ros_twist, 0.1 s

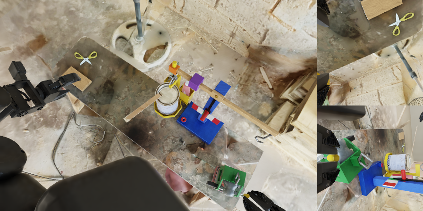R 309 -280 148, 22 85 -47, 96 -26 -2, 13. L 265 517 234, 73 -2 -68, 61 -42 67, 82. Camera 148 18 995, 29 21 -93, 58 -81 0

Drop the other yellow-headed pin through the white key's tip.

right_twist: {linear: {x: -0.007, y: -0.004, z: -0.027}, angular: {x: -0.07, y: -0.01, z: 0.00}}
right_gripper: {position: 0.000}
left_twist: {linear: {x: 0.004, y: 0.016, z: 0.003}, angular: {x: 0.00, y: 0.00, z: 0.00}}
left_gripper: {position: 0.082}
